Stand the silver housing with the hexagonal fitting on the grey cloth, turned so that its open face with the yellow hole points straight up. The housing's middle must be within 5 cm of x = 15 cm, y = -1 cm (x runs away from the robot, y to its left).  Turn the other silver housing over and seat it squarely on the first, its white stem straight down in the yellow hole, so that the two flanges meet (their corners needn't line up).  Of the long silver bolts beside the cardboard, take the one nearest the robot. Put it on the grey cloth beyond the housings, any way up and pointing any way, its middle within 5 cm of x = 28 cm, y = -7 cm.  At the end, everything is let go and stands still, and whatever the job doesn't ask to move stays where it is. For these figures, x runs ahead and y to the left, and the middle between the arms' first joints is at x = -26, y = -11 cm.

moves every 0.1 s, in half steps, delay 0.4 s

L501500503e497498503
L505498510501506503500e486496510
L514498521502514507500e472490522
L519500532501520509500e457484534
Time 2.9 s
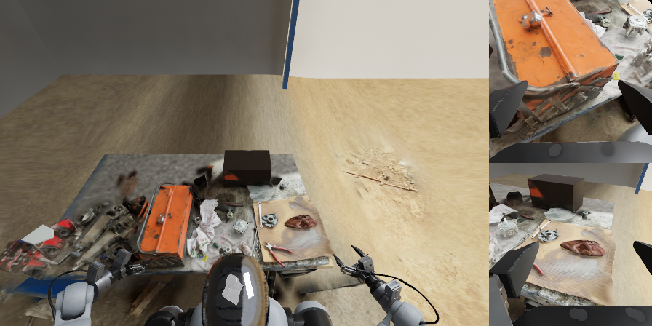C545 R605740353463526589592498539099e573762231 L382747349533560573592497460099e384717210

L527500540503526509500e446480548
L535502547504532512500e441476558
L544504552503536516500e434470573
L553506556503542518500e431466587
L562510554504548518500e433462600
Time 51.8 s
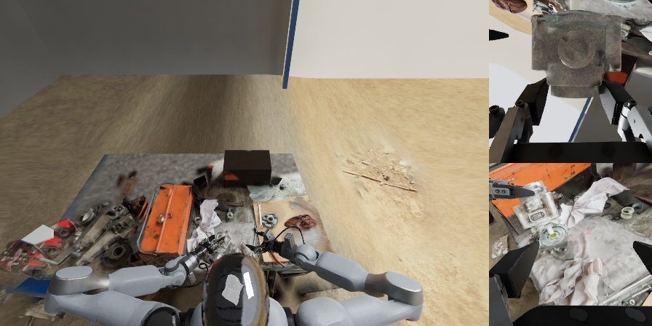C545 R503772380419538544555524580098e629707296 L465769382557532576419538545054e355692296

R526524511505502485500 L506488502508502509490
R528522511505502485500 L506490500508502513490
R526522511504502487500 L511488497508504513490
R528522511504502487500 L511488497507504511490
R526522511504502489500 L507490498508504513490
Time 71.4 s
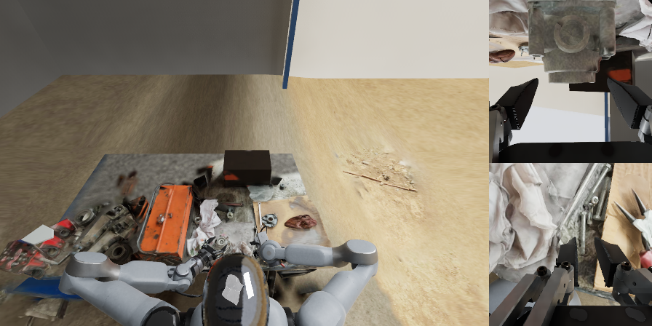C545 R516804374488593535595500531021e610711330 L464779381548543577416499554079e359691308

R523526501497504495500 L504462501503510499500
R525528502497504495500 L506462500501512498500
R523526501498504493500 L507462498501512498500
R523526501498504493500 L504460501503512499500
R522522503498504493500 L505462497503512499500
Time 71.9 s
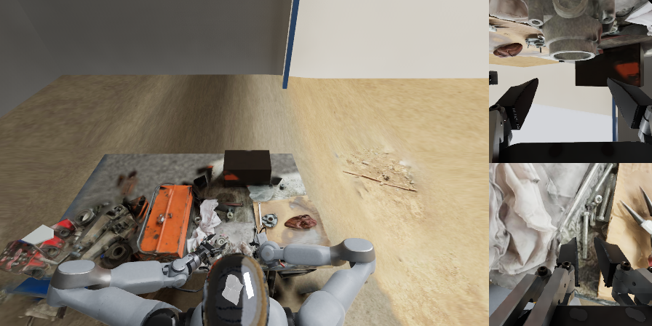C545 R515807375488593535595500531021e608712331 L465772381553543573419499559079e356689299

R525522502498504493500 L504462501503512499500
R523522501499504496500 L504462499503514499500
R523522501499504496500 L503466503503510499500
R525522500498504493500 L503468503503508499500
R527522502498504493500 L506466502503510499500
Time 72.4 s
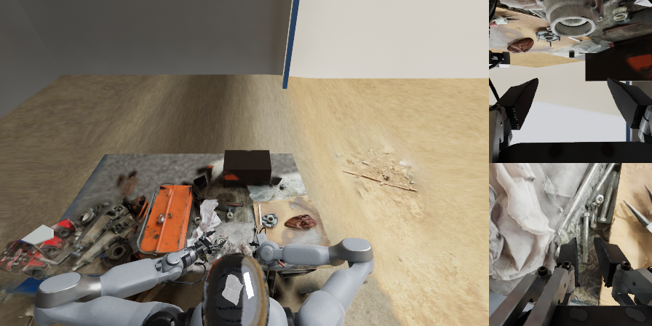C545 R515810376489593535595500531021e607713332 L465765380561543567426500567079e353688288

R525518500498504493478 L503474503503506499500
R525516500497504495478 L503484503
R524516497497504495488 L504492499
R526514498498504493493 L504492499
R526514498498504493493 L505492497
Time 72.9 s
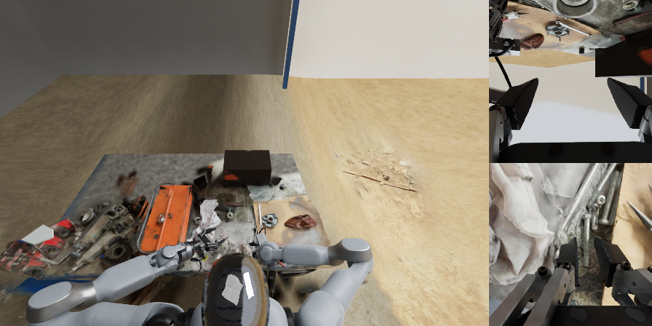C545 R515811376489593535595500531016e607713332 L465759380566543562432500573079e352689282

R524514497497504495493 L505490497
R524502497497504495493 L507490498
R523492499498504493493 L507490498
R524484504500504494493 L507490498
R523484501 L507490498
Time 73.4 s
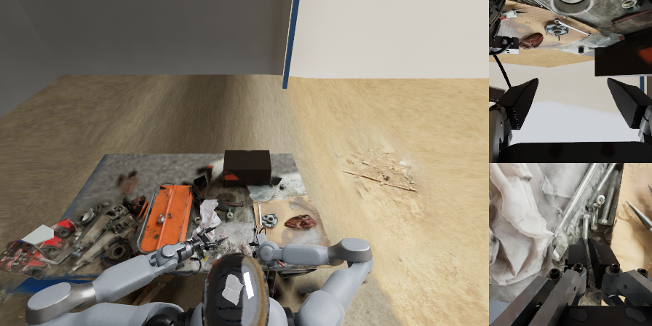C545 R515811376489593535595500531007e607713332 L465759381566543562432500573079e352690282

R525482502 L507490498
R523482501 L507490498
R522480503 L505494497
R523480501e506474500 L503496499
R524480504e506472500
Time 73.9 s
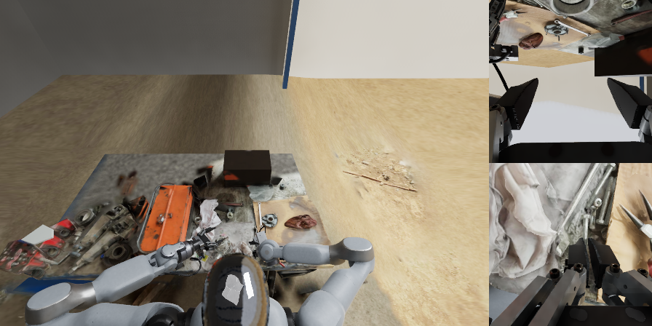C545 R515806376489593534595500531007e608711332 L465759381566543562432500573079e352690281

R525482502500504494493
R525492500500504494493
R523490501
R525486502497504495493
R523484506
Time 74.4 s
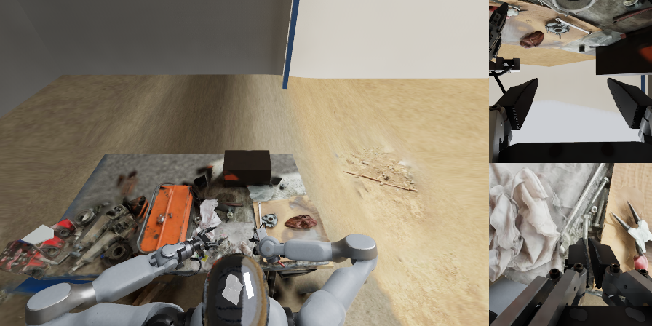C545 R515799376489593535595500531007e609706333 L465758380566542561432500574079e352690281

R523486506
R522490503499504496493
R522490503e504476499
R524492504499504496493e504474501
R524496504500504494493
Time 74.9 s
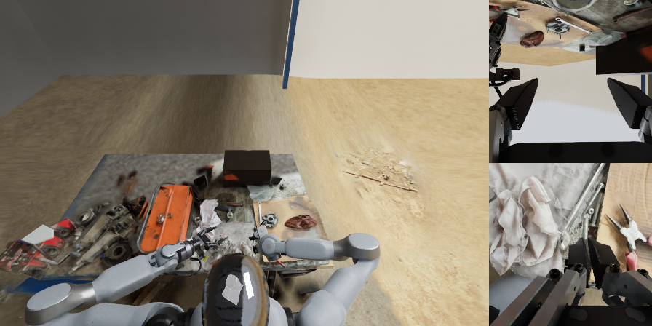C545 R515793375489593534595500531007e609703333 L466758380567542561432500574079e352690281

R523500501498504493493
R523500501497504495493
R520498503
R520498503499504496493
R522502503499504496493
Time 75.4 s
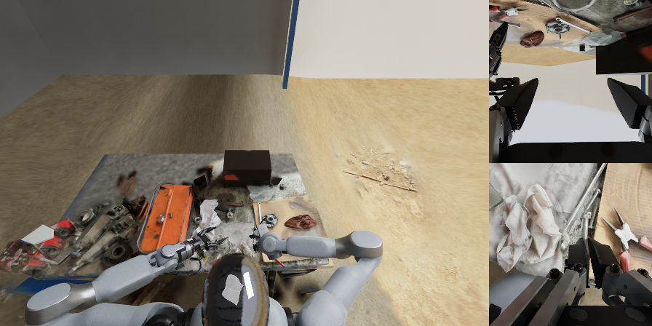C545 R515788376489593535595500531007e610699333 L466758380567542561432500574079e352690281

R522504503499506496493e502482501
R522502503499506496493e499480502
R520502503500504494493
R521504501497504495493
R521502501497504495493
